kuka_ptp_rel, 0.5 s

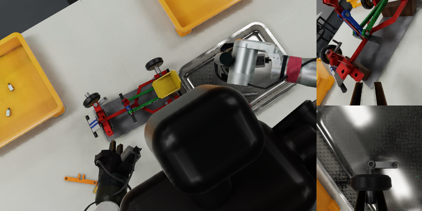R joints -20 -57 32 -112 -26 71 78, 286 -321 49, 24 -14 -96, -84 46 -28, 14. L joints -8 56 -58 -117 -60 32 39, 234 124 84, 72 -45 -53, -70 -47 -54, 16. Camera 89 63 1285, 15 -9 -98, -53 -85 0

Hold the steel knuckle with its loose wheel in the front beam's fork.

R: PTP_REL {A1 -0.10, A2 -0.02, A3 0.14, A4 0.26, A5 -0.06, A6 -0.29, A7 -0.43}
R: GRIP(25.8)
L: GRIP(15.3)
